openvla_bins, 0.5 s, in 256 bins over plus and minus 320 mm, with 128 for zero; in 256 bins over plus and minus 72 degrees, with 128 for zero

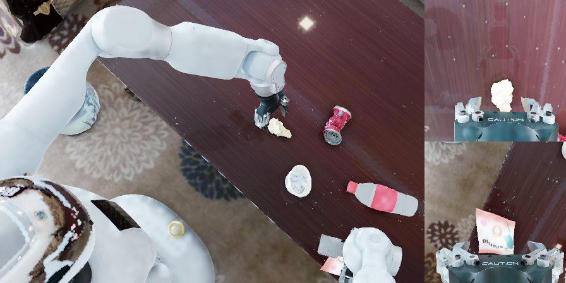R 357 307 1140, 17 28 94, 31 -93 22, 100. L 185 -55 1283, 24 47 85, 71 -68 17, 72. Camera 1765, 0 -24 -97

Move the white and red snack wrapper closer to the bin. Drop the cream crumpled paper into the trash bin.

133 136 155 128 128 128 255 130 133 136 128 128 128 181
